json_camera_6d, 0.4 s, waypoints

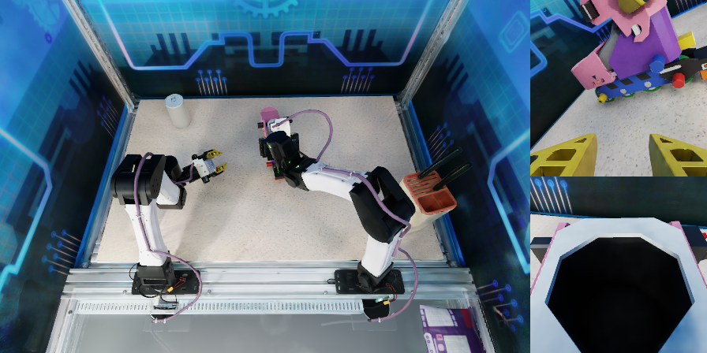R 39 -127 983, -14 -56 82, 99 -16 6, 73. L -150 -58 1023, 85 -43 29, 44 90 5, 33. Camera 951, -2 -49 -87
{"right": {"position": [0.039, -0.127, 0.983], "rotation": [-0.096, -0.812, -0.576, 0.986, -0.157, 0.057], "gripper": 0.073}, "left": {"position": [-0.150, -0.058, 1.023], "rotation": [0.287, -0.082, -0.954, 0.435, 0.899, 0.054], "gripper": 0.033}}

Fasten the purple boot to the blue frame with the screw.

{"right": {"position": [0.039, -0.127, 0.983], "rotation": [-0.095, -0.812, -0.576, 0.986, -0.156, 0.057], "gripper": 0.060}, "left": {"position": [-0.224, -0.053, 1.003], "rotation": [0.252, -0.519, -0.817, 0.733, 0.654, -0.190], "gripper": 0.034}}
